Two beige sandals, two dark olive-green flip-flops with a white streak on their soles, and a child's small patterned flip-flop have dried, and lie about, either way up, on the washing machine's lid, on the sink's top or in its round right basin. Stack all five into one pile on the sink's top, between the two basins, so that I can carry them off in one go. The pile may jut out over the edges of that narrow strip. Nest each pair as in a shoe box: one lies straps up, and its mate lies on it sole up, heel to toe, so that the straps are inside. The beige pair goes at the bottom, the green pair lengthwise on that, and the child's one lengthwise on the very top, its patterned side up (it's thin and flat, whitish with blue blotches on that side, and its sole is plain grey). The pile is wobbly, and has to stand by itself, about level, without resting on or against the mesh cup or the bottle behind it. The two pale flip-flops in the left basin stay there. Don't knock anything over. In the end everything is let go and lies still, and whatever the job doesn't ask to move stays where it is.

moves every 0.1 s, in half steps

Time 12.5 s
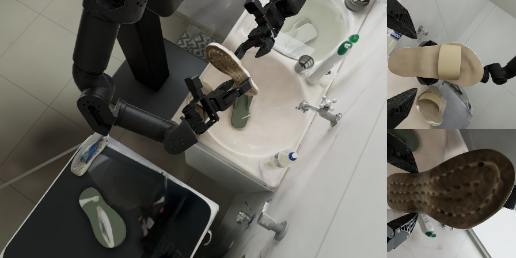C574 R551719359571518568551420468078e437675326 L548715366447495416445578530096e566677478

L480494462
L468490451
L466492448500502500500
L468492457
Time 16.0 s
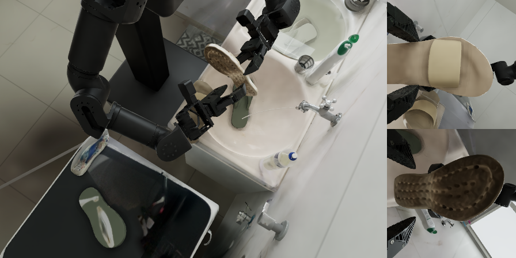C574 R545717352572517568550420467094e433671322 L539714352445497416447579531079e564679473

R436490439 L522520531512504480490
R433516439500502528500 L545532559528510465490
R434544443500506554500 L558538579539516453490
R429552459495506571500 L567536587543520448490
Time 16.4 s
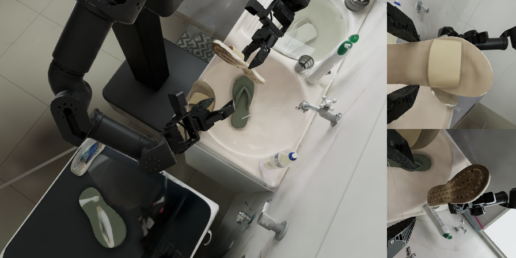C574 R535720340570530565563431465094e427661316 L548722363442526422468581550079e571671483

R431548468491506579500 L564534587544522447490
R429536475489504578500 L566532583546522448490
R431532471486504575500 L568532581546522448490e524458517
R431526468486504572500 L568534579548522448490e518472503
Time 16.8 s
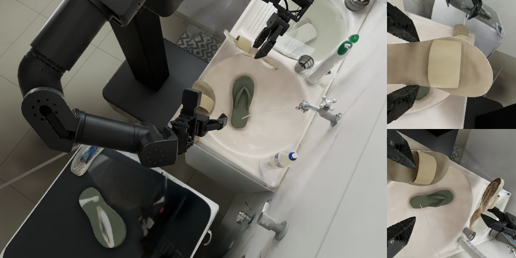C574 R519731331540573556590480462094e423637304 L563732385453576455513556582079e578659489

R437518463484508569500 L569534576547522450490
R449510462482510558500 L567536574547524450490
R458506467484510547500 L567544577550526450490
R472516481489506524500 L555550559543524461490
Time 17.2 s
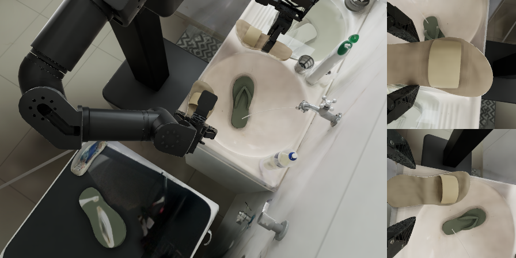C574 R507735323509589544589513455094e426634302 L578741402481598493542514590079e582656485

R493520498495502504500 L546556548536522468490
R493516501 L525550528522512482490
R495506504 L506540508508504494490
L503522503
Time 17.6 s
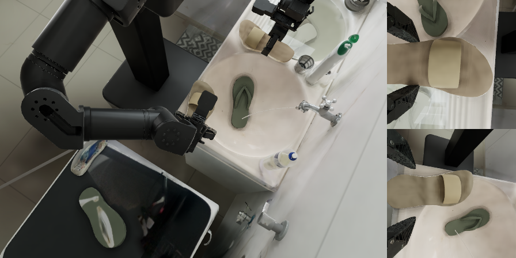C574 R506737323509590543588513455094e426636302 L583750407493599507549497587079e582659479

L498510504
hold
hold
R498516504 L500510503501500502490
R496530508502500496500 L501516504503500503490
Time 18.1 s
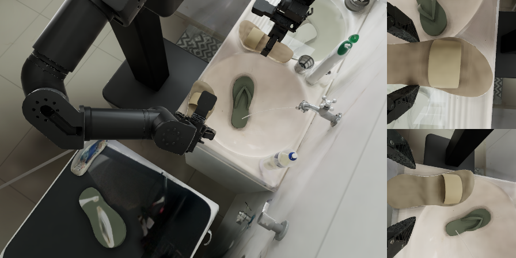C574 R506739323509590543588512455094e425637303 L582751407492599508550497587079e582659478

R493544516506500495500 L503522503
R488552514506502495500 L501524502504500502490
R493552516 L501520502
R493548513 L501516502
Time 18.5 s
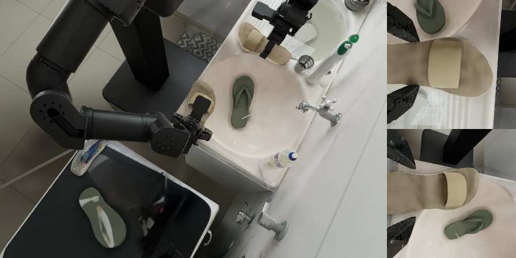C574 R504749325512588545588511454094e424644306 L582755407491599510550496587079e582661476

R498536514 L503510500
R502524509 L501508502
R504514505 L500504503500500500517
R503508503 L500502503500500500517
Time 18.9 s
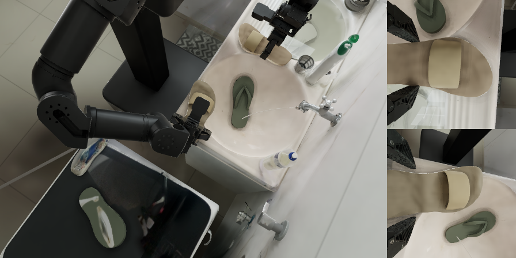C574 R504754327512588545588511454094e425648308 L583756407491599510550496587081e582661475

R503504503502498499470 L500502503500500500513
R501502502500498500470 L500502500500500500507
R502500499500500500474
R500502500500500500483
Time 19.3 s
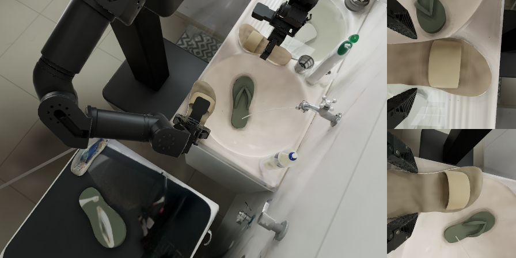C574 R504754327512588546589511455081e425649308 L583756407491599509550496587095e582661475

R498502501500500500484
R498502501500500500484
R498502501500500500484
L500490500
L502478499
L505450493
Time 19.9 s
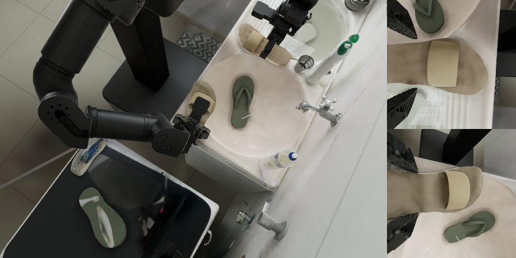C574 R504754327512588546589511455081e425649308 L582754408490599511550496587095e582660476

L510428487
L513416482
L512414483
L512430486
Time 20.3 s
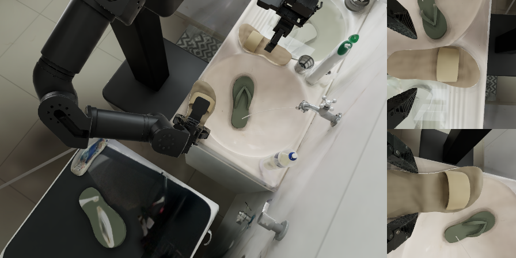C574 R504754327513588546589511455081e425649308 L583738406490599510550496587095e584656478

L510446490
L506470495
L506488495
L503496497
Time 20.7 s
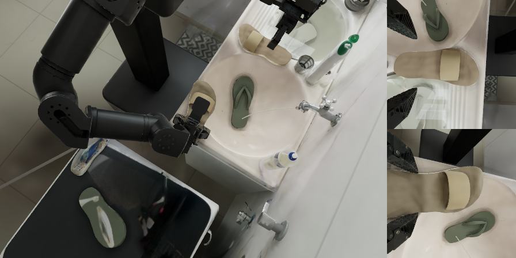C574 R504754327513588546589511455081e425649308 L584734405491599510550496587095e585654478

L503496497
L504496499
L504496499
L503498497
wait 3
R501476502503502500490 L487492493487498500500
R505452503506504501490 L475484484474496500500
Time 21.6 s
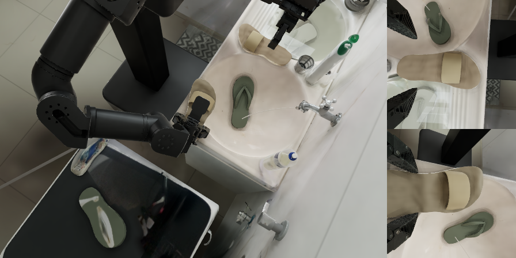C574 R504753328512587547588512454080e425648308 L583733403491599505549500587095e585654480

R527424524529514507490 L453476484454496501500
R548410546551526516490 L437468479438496503500
R571420556561534515490 L433468487438498506500
R578430565564536516490 L434472489441498506500
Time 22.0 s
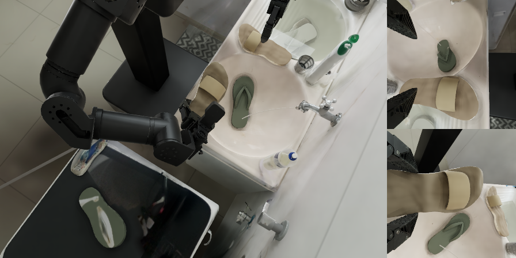C574 R511736340514565575574543448080e428654309 L573725396490590458545542579095e577646503

R577438574565538517490 L437476492442496508500
R577440577566538519490 L434478494443498509500
R574444579566538519490 L431480494443498509500
R572446580566538519490 L428482494442498511500
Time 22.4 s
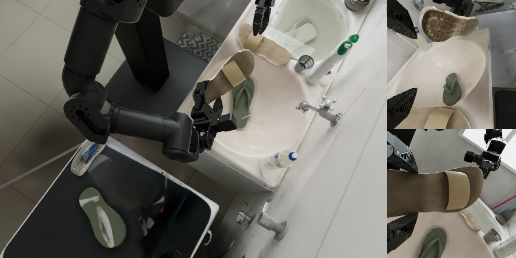C574 R525725357531527591550577460080e434668318 L562717391488560421542575551095e569637516

R568450581566536519490 L423484493437498514500
R563452585567536520490 L426486490434496517500
R558456579559534519490 L432496488443496518500
R549460571551530516490 L439500482448496516500
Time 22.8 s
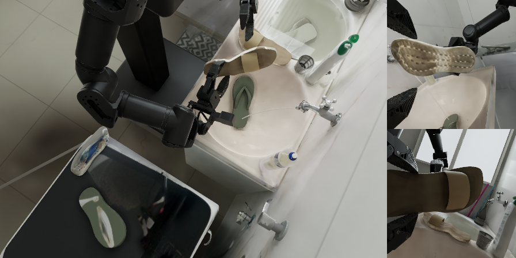C574 R537717374552494585530595489080e436680333 L550711386487515402534594510095e564646517

R532468549534522511490 L461504477468498511500
R518478532521514507490 L476514476489500509500
R510484510508506501490 L490504485e485526494
R506488501 L495500494e488512502
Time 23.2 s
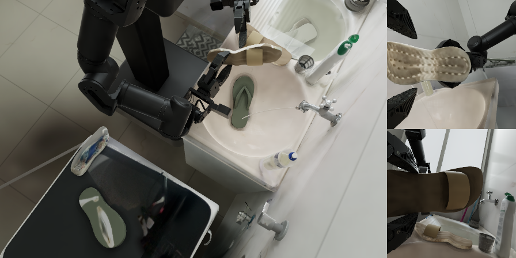C574 R540715380559486579524597500080e435684343 L546712382487504401529596500095e560656514

R506492495
R506492495 L497504503
R505492493 L497504503
R503492495 L496502501
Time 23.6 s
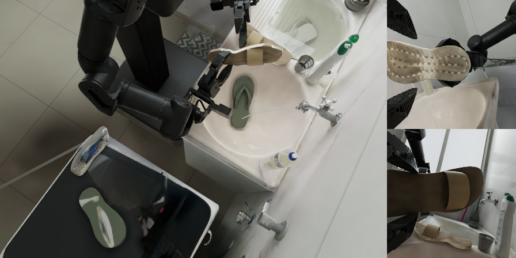C574 R540714380559486579524597499080e435684343 L546712382487505401529596501095e559656514

R502492496
R502494499
hold
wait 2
L498500481497502500500
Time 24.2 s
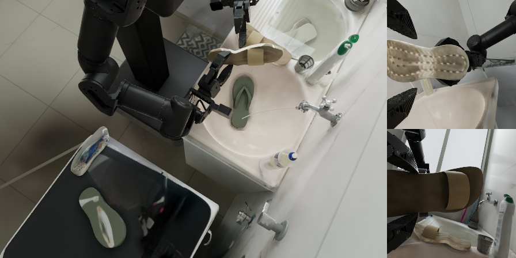C574 R540713380559485579525597499080e435684343 L545712382486504401529596500095e559657514

L496500463497506500500
L499498447497506500500
L501496440496504498500
L499496447
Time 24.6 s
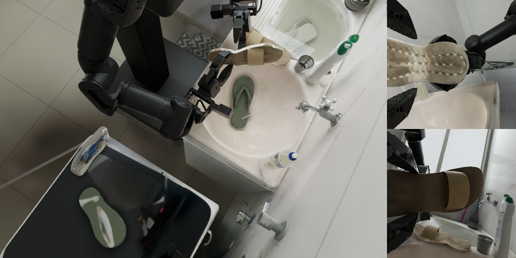C574 R540713380559485579525597499080e435684343 L543712372483502402529596497095e559663508

L497498458
L500500474
L500500484
L502502493500500500468
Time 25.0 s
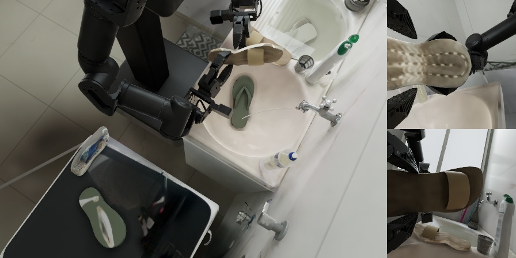C574 R540713380559485579525597499080e435684343 L543712367483502402529596497093e559667505

L502502496500500500468
L503502500500500500473
L500500500500500500483
R498500504 L500500500500500500483
L502500499500500500483
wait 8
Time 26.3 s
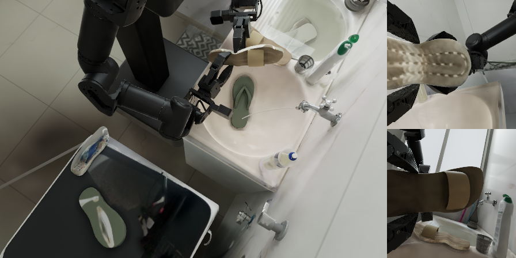C574 R540713379560485579525597499080e435684343 L543712367483502402529596496081e559667505

R500500503500500500515
R500500503500500500515
R500500503500500500512
R500502500500500500506
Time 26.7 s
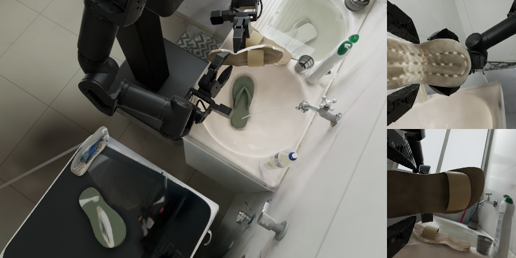C574 R540713380559485579525597499093e435684343 L543712366482502402529596497081e559667505

hold
hold
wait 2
R495504491
R490504485
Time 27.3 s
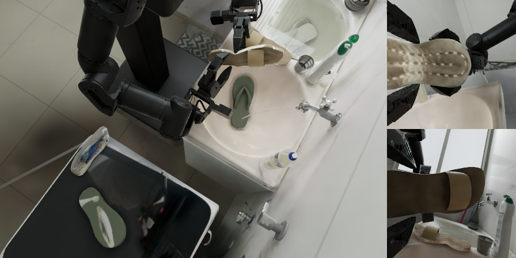C574 R540713379559485579525597500094e435683342 L543712366482502402529596496081e559667505

R475508466
R463510448
R452518434 L505506509509500498490
R447518427 L511512520519500498490
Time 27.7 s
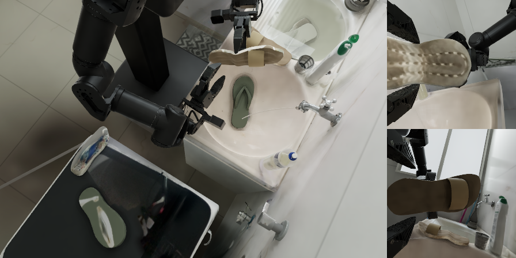C574 R532715369559484579526596500094e433680336 L544714368483507402529596502081e560664506

R439520431496478521500 L520512535532502495490
R434522437496454539500 L529514546542504492490
R431510417481452541500 L536510551542504489490
R422508403470458539500 L534508549544504488490
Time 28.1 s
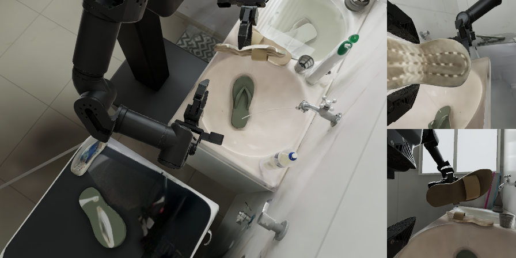C574 R516719355536502593500600498094e438670318 L550720378482539410534589532081e566652512

R412506396465468533500 L534508549545504489490
R410504398461474528500 L535506546544504491490
R405504397462478526500e487400436 L536508545542504489490
R406502396462482523500e483400447 L537506542542504489490
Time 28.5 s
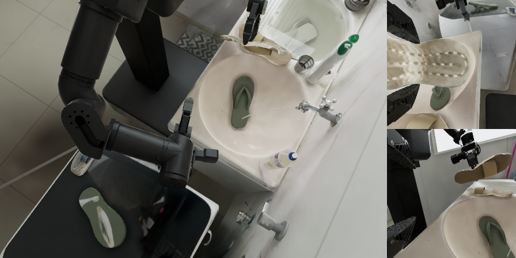C574 R500720338517528595484595475094e438655305 L555724388483566426539573556081e569643514

R402504391458486521500 L537508542541504490490
R405500394457488517500 L536508538540504489490
R402502397458492515500 L536512538540504489490
R402502397460494514500 L536512538538504490490
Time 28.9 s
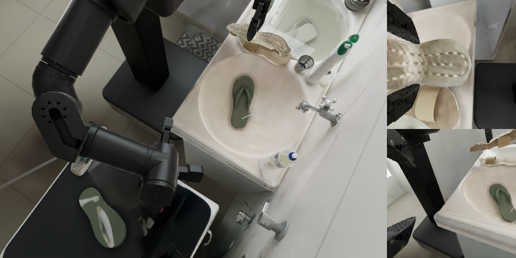C574 R478722313503560580476578443094e432634299 L562728400487589456545544577081e573645509

R400500398460498514500 L537514540538502490490
R400500398459500513500 L536518538539502492490
R396500396459504513500 L533526541542502492490e514542453
R393498396459508513500 L533530541544502491490e510546448
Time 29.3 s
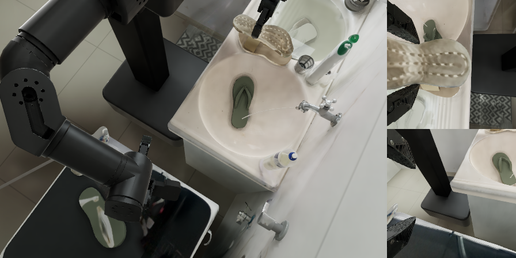C574 R460723293500580559471557423094e428614298 L570733411494599487549514586081e577651501

R391498393458510515500 L525538531533502494490
R394498393459514513500 L519548523526502494490
R402498394459518510500 L511540517515500496490
R401498392459522510500 L500528503
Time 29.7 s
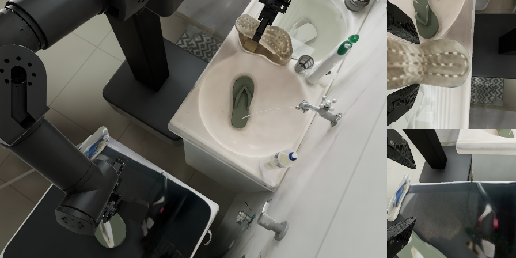C574 R440724271498594533458529414094e426601301 L573740414497600502549499587081e577657494

R406500393461530506500 L500514503
R408502395461536503500 L497506503
R421508405466538502500
R434514417470540498500
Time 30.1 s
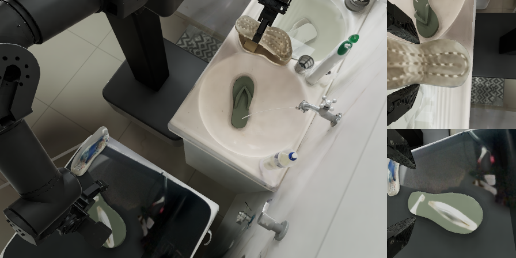C574 R423726250502600507436506424094e423600302 L573741415497600502549499587081e577657494

R463520448481530495500
R480524475492518496500
R498514488497508497500
R499506496
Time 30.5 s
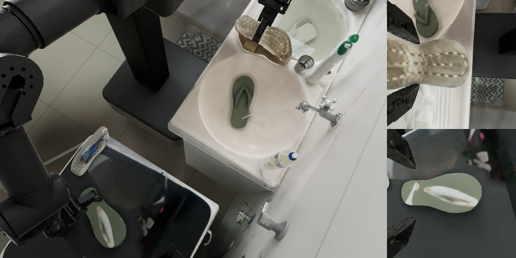C574 R419730245505600500428503431094e422604302 L573742415497600502549499587081e577657494

hold
hold
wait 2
L498508501
L498514501499502498490
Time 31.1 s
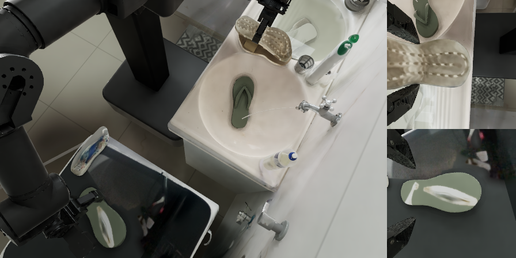C574 R419730245505600500427503431094e422604302 L573742415498600502549499587081e577657494

L498518504
L497518503499500498490
L497516503
L497514503
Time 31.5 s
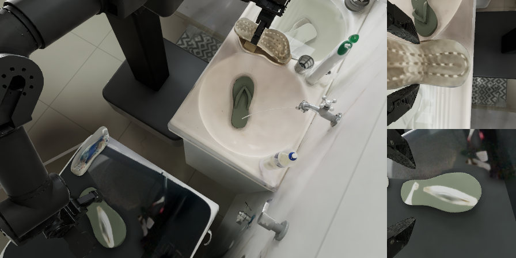C574 R419730245505600500427503431094e422604302 L573746415499600501550500587081e576658494

L498510501
L498506501
L498504501500500500515
L500502500500500500515
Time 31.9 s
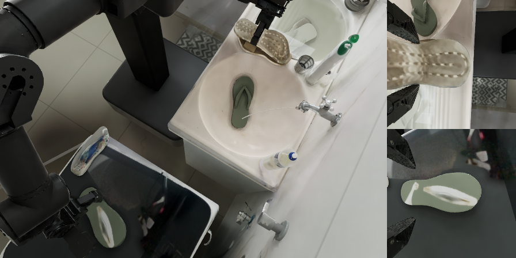C574 R419730245505600500427503431094e422604302 L573747415499600501550500587086e576658494

L500500500500500500512
L500500500500500500506
hold
hold
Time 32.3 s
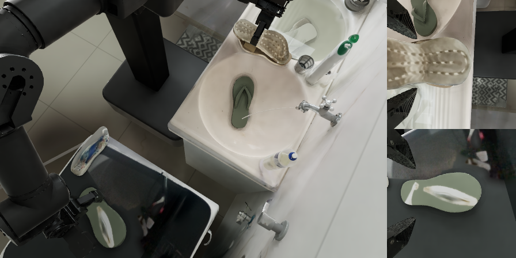C574 R419730245505600500427503431094e422604302 L573747415499600501550500587096e576658494

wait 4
L500488500
L500476500
L504450499
L507430497
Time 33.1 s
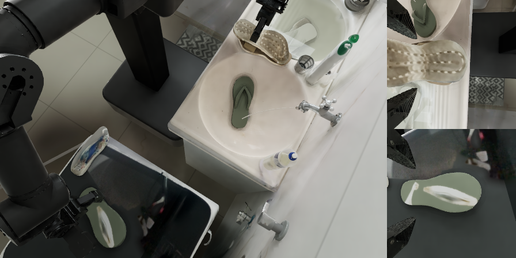C574 R419730245505600500427503431094e422604302 L572740416498600502550500587096e577656495

L511418491
L509414492
L509428492
L508446494
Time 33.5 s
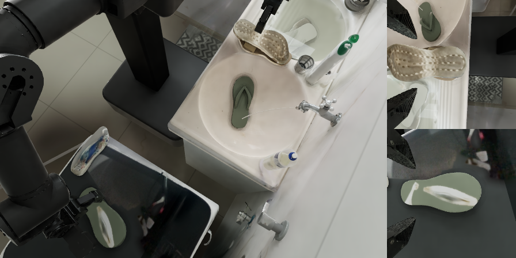C574 R419730245505600500427503431094e422604302 L572726415498600502550500587096e579652496

L506472495
L506490498
L503498500
hold
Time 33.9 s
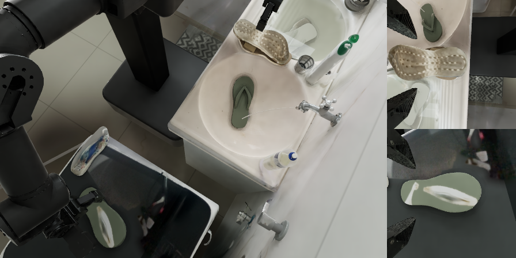C574 R419730245505600500427503431094e422604302 L573724415498600501550500587096e579650497

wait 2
L505486493490502510500
L508474488479502522500
L524460473466494540500
L527452457457488558500
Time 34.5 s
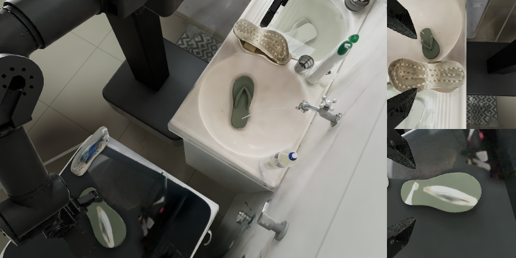C574 R419730245505600500427503431094e422604302 L572717409473594481546531583096e580647499

L537462447464478564500
L528474436474472567500
L516494423485468571500
L510510420496468575500
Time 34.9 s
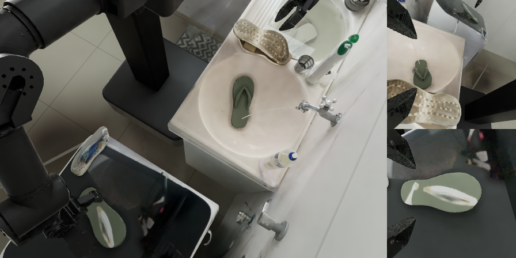C574 R419730245505600500427503431094e422604302 L576710395437564456504559580096e582654488

L500530413510468574500
L496544408524466571500
L487558408534464565500
L483570409542464559500e468552431
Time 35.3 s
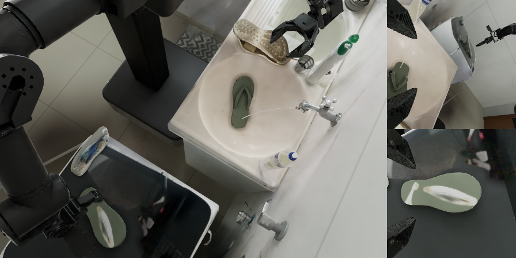C574 R419730245505600500427503431094e422604302 L575719375425537445456534583096e580665470

L476580416547462549500e470540460
L475580418548458541500
L471586431550458527500
L463590438552460517500
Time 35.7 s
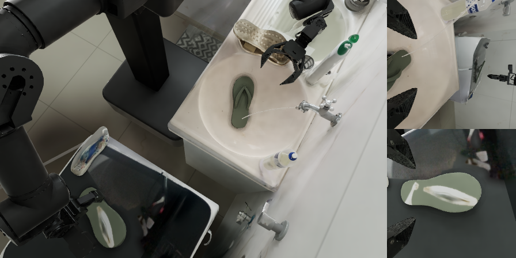C574 R419730245505600500427503431094e422604302 L573734360434538436429494570096e576670465

L460592450551460506500
L462594453550458498500
L457598465548460490500e471528480
L456600471548462480500e457538460
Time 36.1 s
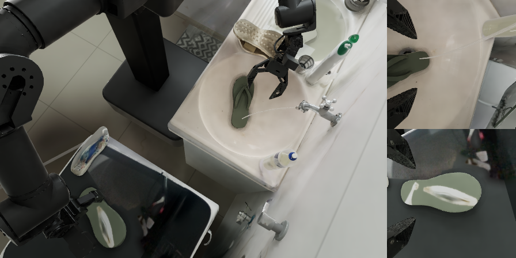C574 R419730245505600500427503431094e422604302 L568757351457565437410476536096e573673463

L457586475540468476500
L461578483536476474500
L471558493523486481500
L476540496511494491500
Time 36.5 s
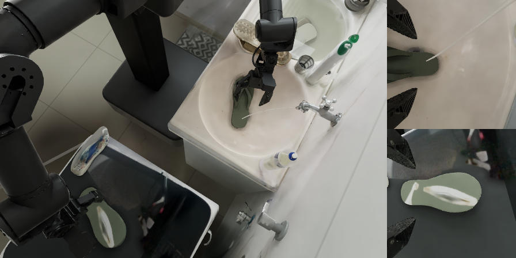C574 R419730245505600500427503431094e422604302 L562773346483585450402487512096e564679451

L494526505506496495500
L494512505
L497504503
L497504503
L497504503
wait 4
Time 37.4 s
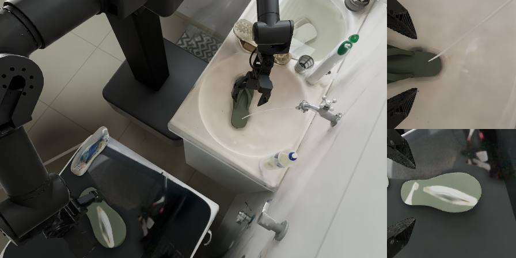C574 R419730245505600500427503431094e422604302 L561776347485586452401488510096e563680450

hold
L497516500
L496532501501502502500
L490548503
L491554502
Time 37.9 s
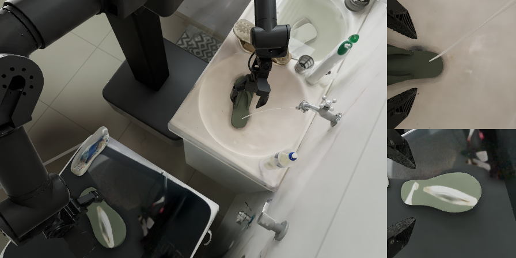C574 R419730245505600500427503431094e422604302 L560783347484586452401488511096e560681447

L490554503
L489552506
L493538503
L494530502
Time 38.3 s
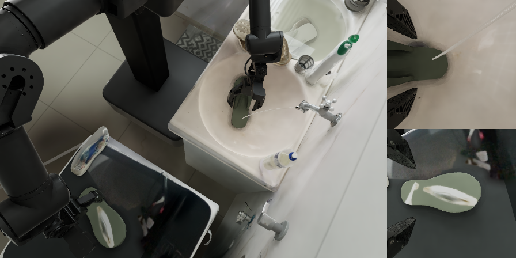C574 R419730245505600500427503431094e422604302 L559791347484586452401488511096e557682443

L497518500
L497510503
L497504500501500502460
L499500498500502503460
